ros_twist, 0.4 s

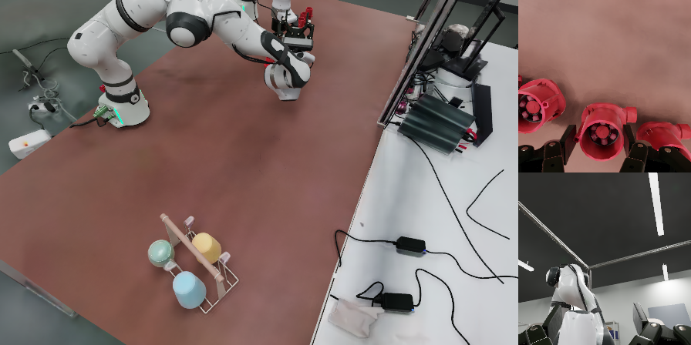R 488 24 354, -28 68 68, 92 39 -1, 80. L 347 204 63, 0 -1 -100, 36 -93 1, 51. Camera 853 -1126 859, -22 56 -80, 89 44 6

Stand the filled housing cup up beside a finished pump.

right_twist: {linear: {x: 0.000, y: 0.000, z: 0.000}, angular: {x: 0.00, y: 0.00, z: 0.00}}
right_gripper: {position: 0.081}
left_twist: {linear: {x: -0.001, y: 0.000, z: -0.001}, angular: {x: 0.01, y: 0.02, z: 0.00}}
left_gripper: {position: 0.011}
